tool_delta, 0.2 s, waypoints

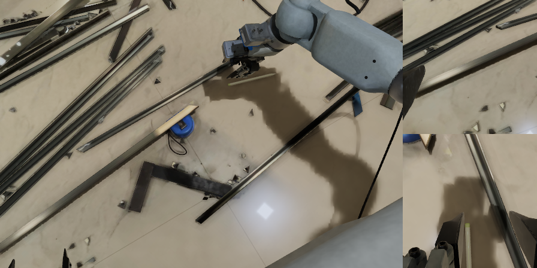R 68 1092 503, -45 89 2, -24 -14 96, 43. L -328 959 31, -19 57 80, 98 3 21, 101. Camera 1184, 0 96 29, 100 0 0

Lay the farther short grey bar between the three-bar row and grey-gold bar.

R498505514507495490500
